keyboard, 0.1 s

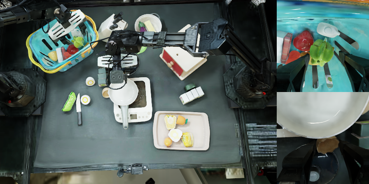R -85 908 317, -1 96 -27, -100 -2 -4, 41. L -260 863 464, 7 100 5, 78 -9 62, 56. Camera 935, 0 97 26, 100 0 0

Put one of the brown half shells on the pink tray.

R> x41 L> r2
